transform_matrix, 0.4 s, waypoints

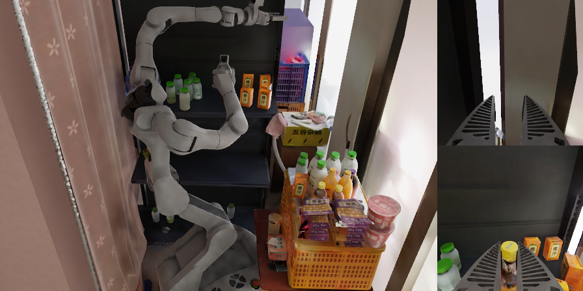R 515 454 807, 48 83 -27, 87 -50 1, 29. L 782 381 1086, 97 17 -16, 17 -98 0, 58. Camera -281 -1383 1661, 31 77 -56, 93 -37 0
right matrix: 0.127 0.865 0.485 0.515 0.238 -0.501 0.832 0.454 0.963 0.010 -0.270 0.807; gripper: 0.029
left matrix: 0.155 0.173 0.973 0.782 0.029 -0.985 0.170 0.381 0.988 0.002 -0.157 1.086; gripper: 0.058

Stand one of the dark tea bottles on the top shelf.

right matrix: 0.129 0.864 0.486 0.516 0.225 -0.503 0.835 0.459 0.966 0.001 -0.259 0.785; gripper: 0.000
left matrix: 0.156 0.182 0.971 0.782 0.034 -0.983 0.179 0.381 0.987 0.005 -0.159 1.085; gripper: 0.059
